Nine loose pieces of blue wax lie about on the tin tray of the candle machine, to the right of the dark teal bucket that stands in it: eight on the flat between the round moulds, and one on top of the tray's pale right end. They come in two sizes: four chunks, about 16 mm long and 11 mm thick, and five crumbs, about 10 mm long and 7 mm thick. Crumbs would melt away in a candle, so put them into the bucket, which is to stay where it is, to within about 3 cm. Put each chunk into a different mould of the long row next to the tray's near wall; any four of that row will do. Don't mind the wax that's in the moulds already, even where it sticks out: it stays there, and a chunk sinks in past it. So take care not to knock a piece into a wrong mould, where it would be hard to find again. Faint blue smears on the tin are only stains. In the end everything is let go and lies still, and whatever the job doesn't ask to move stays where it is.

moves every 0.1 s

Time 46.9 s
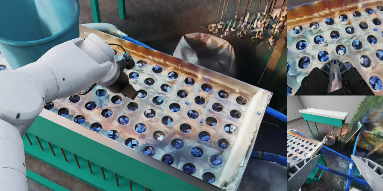C552 R618656354507559581600498493082e612640227 L485713417529591528569499428005e439618336

L495465495
L495470500
L498487502
hold
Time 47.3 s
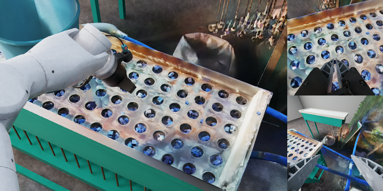C552 R618656354507559581600498493082e612640227 L484705416530591528570500428005e434612335

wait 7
L494490504501496500495
L489480507502492500495
L485462511505488498495
L483452512507485498495
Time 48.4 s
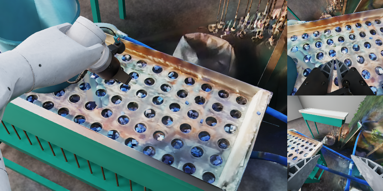C552 R618656354507559581600498493082e612640227 L478695419524590536579503439005e428609332

L481446512508483497495
L483445510509484497495
L482445509509485497495
L483445508509486496495
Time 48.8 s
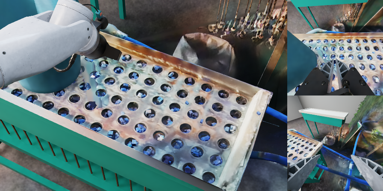C552 R618656354507559581600498493082e612640227 L469674423516584552591508460005e417603326

L480447509509486496495
L478448511509486496495
L472451514507487496495
L468455517506487496495
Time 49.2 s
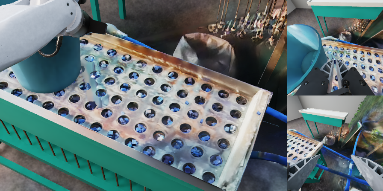C552 R618656354507559581600498493082e612640227 L459655427508578563597507479005e412600322

L467468518504488497495
L470479517503491498495
L470491516501492498495
L469497517501492498495
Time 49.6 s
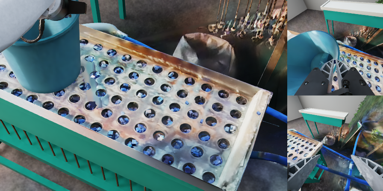C552 R618656354507559581600498493082e612640227 L446647434502575566600505492005e411599321

L470506516500492498495
L472513515499493499495
L474520514499493499495
L475523513499493499495
